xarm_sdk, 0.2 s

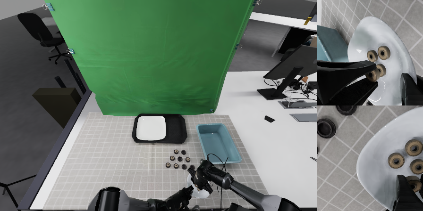R 141 -166 102, -3 -1 -100, -76 -65 3, 20. L 106 -123 83, 40 -63 -66, -37 55 -75, 3. Camera -48 33 923, 69 1 -72, 0 -100 -2
right.set_servo_cartesian([140.8, -165.9, 102.2, 178.5, 0.4, -49.4])
right.set_gripper_position(172)
left.set_servo_cartesian([106.4, -123.2, 83.0, -131.7, -1.1, -147.0])
left.set_gripper_position(29)

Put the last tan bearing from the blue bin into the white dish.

right.set_servo_cartesian([140.8, -166.8, 98.6, 179.1, 0.1, -49.5])
right.set_gripper_position(73)
left.set_servo_cartesian([106.5, -123.2, 82.9, -131.7, -1.1, -147.0])
left.set_gripper_position(0)
